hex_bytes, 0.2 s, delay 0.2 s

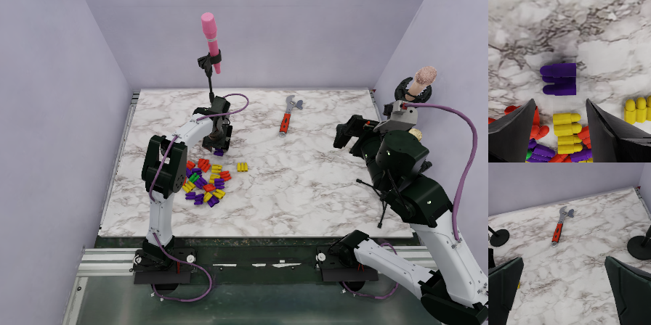R 291 544 420, 3 15 99, 98 18 -6, 87. L -102 899 592, 5 94 33, 98 1 -18, 51. Camera 947, 0 86 51, 100 0 0

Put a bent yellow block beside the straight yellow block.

8008008008008008000007BE8217CB75D7C89B267E
